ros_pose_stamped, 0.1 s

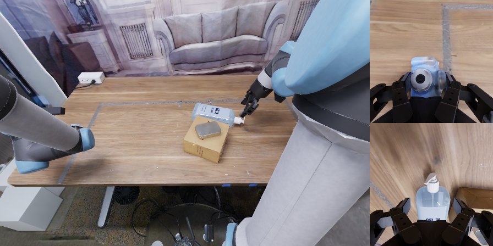R 581 -234 111, 10 33 -94, -95 30 1, 78. L 548 541 29, 58 1 -82, 1 -100 -1, 57. Camera 23 14 633, 68 1 -73, -1 -100 -2
right_pose: {position: {x: 0.5815, y: -0.2341, z: 0.1112}, orientation: {x: -0.581, y: 0.795, z: 0.106, w: 0.139}}
right_gripper: {position: 0.0784}
left_pose: {position: {x: 0.5476, y: 0.5407, z: 0.0290}, orientation: {x: -0.953, y: -0.003, z: -0.302, w: 0.004}}
left_gripper: {position: 0.0565}

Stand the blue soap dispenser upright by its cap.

right_pose: {position: {x: 0.5816, y: -0.2330, z: 0.1056}, orientation: {x: -0.581, y: 0.795, z: 0.105, w: 0.138}}
right_gripper: {position: 0.0693}
left_pose: {position: {x: 0.5475, y: 0.5408, z: 0.0289}, orientation: {x: -0.953, y: -0.003, z: -0.302, w: 0.004}}
left_gripper: {position: 0.0162}
